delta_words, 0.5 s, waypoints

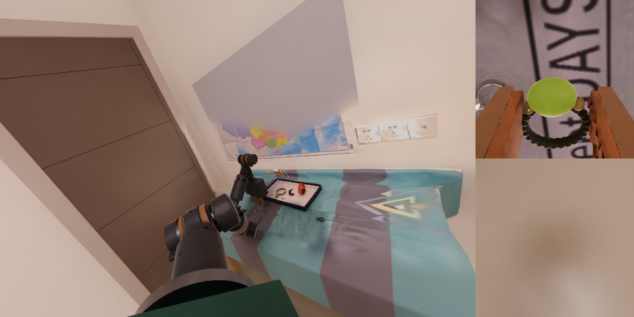R 420 862 -365, 52 84 14, 23 2 -97, 72. L -86 549 784, 0 100 0, 71 0 -70, 19. Base. Head 77 37. Camera 609, -13 31 94, 92 38 0

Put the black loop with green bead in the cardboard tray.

R right 0 tipaway 0 L right 137 down 2 cw 3 close 13 B500500499
